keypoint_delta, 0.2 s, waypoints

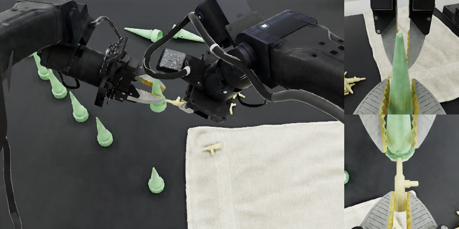R 16 563 329, -46 88 14, 29 0 96, 8. L -37 550 345, 92 32 -25, -26 0 -97, 17. Camera 716, -1 88 48, 100 2 0

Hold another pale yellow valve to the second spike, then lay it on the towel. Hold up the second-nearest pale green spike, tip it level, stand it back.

R519503494504501507500501491 L500500500505500517496499484
